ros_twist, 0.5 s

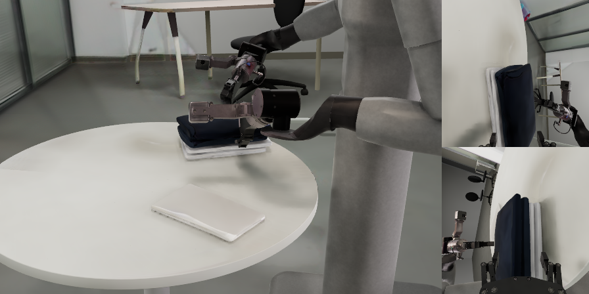R 382 -281 91, 22 91 -36, 19 -40 -90, 71. L 304 -53 108, 41 -78 -47, 13 -46 88, 71. Camera 136 1137 545, 16 -91 -38, -98 -18 0

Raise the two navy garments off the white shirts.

right_twist: {linear: {x: -0.007, y: 0.011, z: -0.024}, angular: {x: 0.14, y: 0.10, z: 0.06}}
right_gripper: {position: 0.071}
left_twist: {linear: {x: 0.004, y: -0.011, z: -0.022}, angular: {x: -0.17, y: 0.11, z: -0.01}}
left_gripper: {position: 0.071}
